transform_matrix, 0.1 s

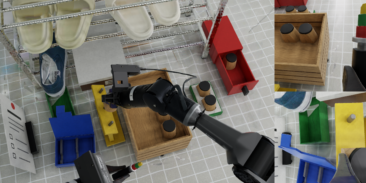R 400 65 188, 42 48 -77, 7 -86 -50, 38. L 173 84 231, 25 -82 -52, -97 -20 -15, 16. Camera 19 79 997, 43 -10 -90, -22 -98 0
right matrix: 0.906 0.075 0.418 0.400 -0.150 -0.865 0.480 0.065 0.397 -0.497 -0.772 0.188; gripper: 0.038
left matrix: -0.022 -0.968 0.252 0.173 -0.539 -0.201 -0.818 0.084 0.842 -0.153 -0.517 0.231; gripper: 0.016

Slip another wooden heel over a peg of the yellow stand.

right matrix: 0.904 0.075 0.420 0.402 -0.153 -0.863 0.482 0.068 0.398 -0.500 -0.769 0.182; gripper: 0.000
left matrix: -0.022 -0.968 0.252 0.173 -0.538 -0.201 -0.818 0.084 0.842 -0.153 -0.516 0.231; gripper: 0.000
